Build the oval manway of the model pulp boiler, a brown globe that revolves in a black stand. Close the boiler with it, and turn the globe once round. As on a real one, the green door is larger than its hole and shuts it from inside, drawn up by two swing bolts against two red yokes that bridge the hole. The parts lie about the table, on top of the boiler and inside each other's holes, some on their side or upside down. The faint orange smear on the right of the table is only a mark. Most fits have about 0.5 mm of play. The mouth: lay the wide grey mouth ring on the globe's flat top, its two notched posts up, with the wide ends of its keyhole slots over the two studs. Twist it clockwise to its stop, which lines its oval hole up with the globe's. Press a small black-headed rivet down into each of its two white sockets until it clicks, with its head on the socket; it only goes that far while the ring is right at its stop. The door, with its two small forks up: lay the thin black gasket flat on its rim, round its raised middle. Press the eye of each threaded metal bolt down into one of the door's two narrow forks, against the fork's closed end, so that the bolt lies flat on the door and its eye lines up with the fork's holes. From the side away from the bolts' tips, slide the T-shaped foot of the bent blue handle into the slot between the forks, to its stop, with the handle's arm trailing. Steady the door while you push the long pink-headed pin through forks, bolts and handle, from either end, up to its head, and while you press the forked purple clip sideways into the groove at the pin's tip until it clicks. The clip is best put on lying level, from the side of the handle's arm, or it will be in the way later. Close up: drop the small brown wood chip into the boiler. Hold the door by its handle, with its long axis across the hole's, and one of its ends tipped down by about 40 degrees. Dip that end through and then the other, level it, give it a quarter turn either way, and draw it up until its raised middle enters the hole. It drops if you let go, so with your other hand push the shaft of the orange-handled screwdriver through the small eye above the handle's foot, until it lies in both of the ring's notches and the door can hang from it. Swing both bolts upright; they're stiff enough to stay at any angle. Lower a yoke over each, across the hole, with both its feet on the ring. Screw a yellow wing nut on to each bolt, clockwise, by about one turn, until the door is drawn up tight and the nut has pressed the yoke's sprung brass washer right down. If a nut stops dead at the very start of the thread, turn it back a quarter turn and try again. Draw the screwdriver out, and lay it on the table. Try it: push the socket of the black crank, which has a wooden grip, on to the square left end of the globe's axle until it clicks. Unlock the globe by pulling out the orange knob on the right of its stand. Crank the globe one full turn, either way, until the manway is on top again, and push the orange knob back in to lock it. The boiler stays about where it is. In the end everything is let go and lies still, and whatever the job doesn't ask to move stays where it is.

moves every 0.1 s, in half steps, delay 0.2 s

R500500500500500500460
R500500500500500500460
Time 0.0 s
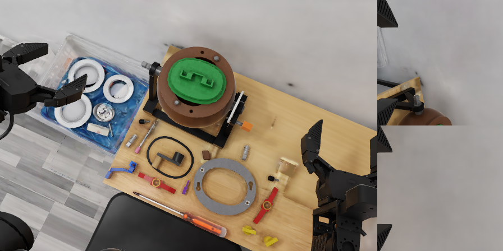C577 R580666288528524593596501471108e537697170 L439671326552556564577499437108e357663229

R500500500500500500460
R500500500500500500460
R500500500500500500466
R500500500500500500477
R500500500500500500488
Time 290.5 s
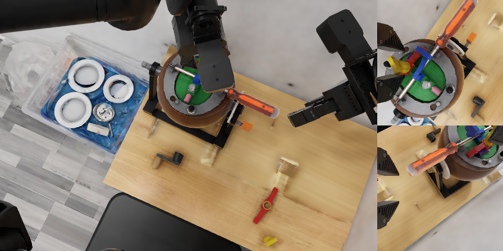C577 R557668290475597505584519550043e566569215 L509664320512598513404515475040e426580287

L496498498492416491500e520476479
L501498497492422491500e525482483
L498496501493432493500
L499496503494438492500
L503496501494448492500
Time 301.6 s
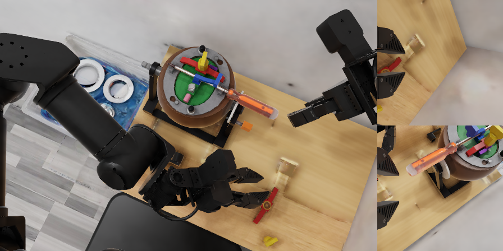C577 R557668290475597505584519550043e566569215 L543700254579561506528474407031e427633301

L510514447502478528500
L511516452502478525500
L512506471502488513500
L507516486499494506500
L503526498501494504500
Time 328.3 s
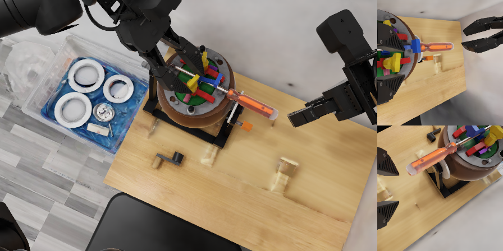C577 R557668290475597505584519550043e566569215 L503661306557571459442500418040e392615295

L499494496505470518500
L501492497505470518500
L501492497503470519500
L502492496503470519500
L501494497503470519500
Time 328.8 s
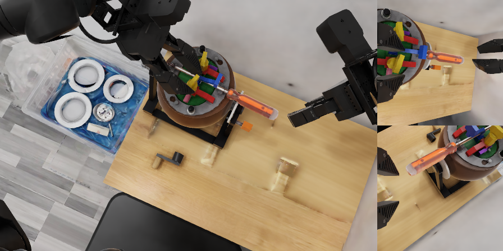C577 R557668290475597505584519550043e566569215 L503663307554581475466494406040e392609294

L501494497505470521500
L501492502505470521500
L504490502505470518500
L502492503505468518500
L502494503503468519500e543438485
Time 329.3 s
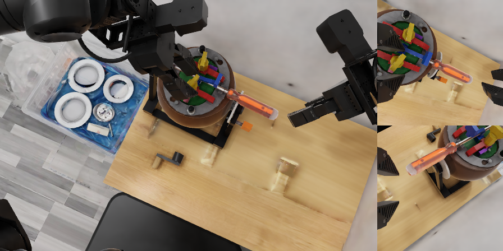C577 R557668290475597505584519550043e566569215 L503663307542590492496493400040e401601294

L500494507503468519500e545428477
L495496513505466521500
L495498511505466521500
L497498509505466521500
L497496509505466521500
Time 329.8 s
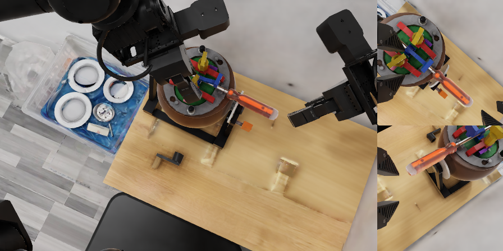C577 R557668290475597505584519550043e566569215 L503663306526597503526496404040e412588291

L497498509506466520500
L497498509505482511500
L497498509503496505500e515482483
L499496503e508490490
L503494501
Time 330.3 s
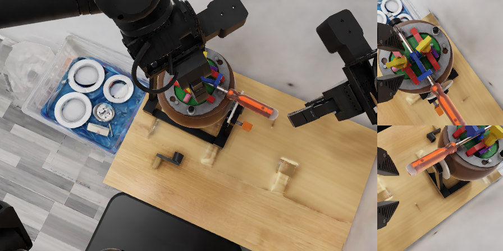C577 R557668290475597505584519550043e566569215 L502663307510599510548504412040e423576284

L503496501
hold
hold
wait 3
L499498498499500498470
L500500500499500498470
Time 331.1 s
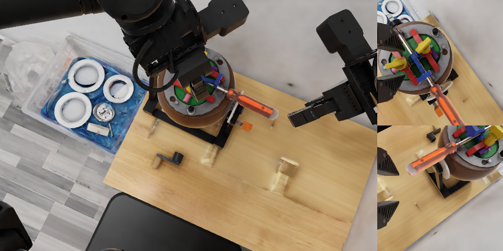C577 R557668290475597505584519550043e566569215 L502663308509599511548505412040e424575283

L500500500500500500477
L500500500500500500491
hold
hold
hold
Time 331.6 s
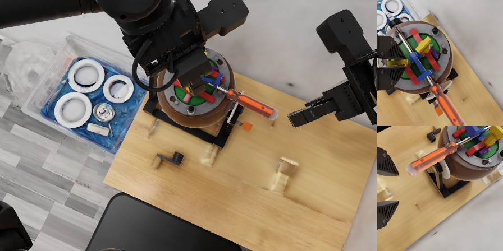C577 R557668290475597505584519550043e566569215 L502662307510599510548504412012e424575283

hold
L498500501502520503500
L500500500505538504500
L504502495502540503500
L506502494501538502500
L506502494499534503500
